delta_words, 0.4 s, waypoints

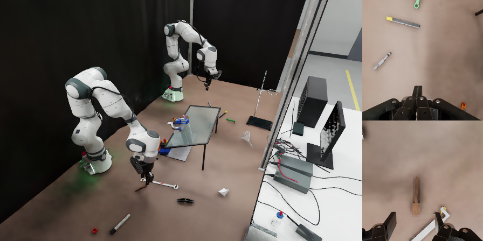R -225 1062 809, -20 97 -13, -55 0 83, 62. L 226 841 1594, -4 100 4, -45 2 -89, 1. Camera 1122, 0 60 80, 100 0 0

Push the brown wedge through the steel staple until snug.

R left 3 down 29 near 4 ccw 1 close 1 L right 0 tipaway 0 close 1
